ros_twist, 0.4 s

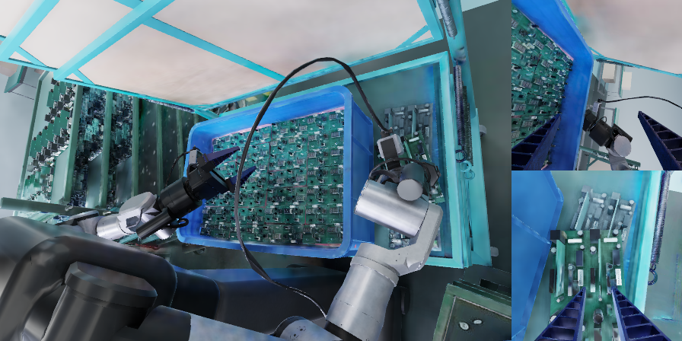R 329 -385 67, 53 16 -83, 30 -95 0, 36. L 296 -61 307, 64 -71 -31, 20 -24 95, 103. Camera 138 -555 839, 18 64 -75, 14 -77 -62

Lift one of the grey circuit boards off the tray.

right_twist: {linear: {x: 0.011, y: 0.003, z: -0.019}, angular: {x: 0.00, y: 0.00, z: 0.00}}
right_gripper: {position: 0.031}
left_twist: {linear: {x: 0.000, y: 0.000, z: 0.000}, angular: {x: 0.00, y: 0.00, z: 0.00}}
left_gripper: {position: 0.103}
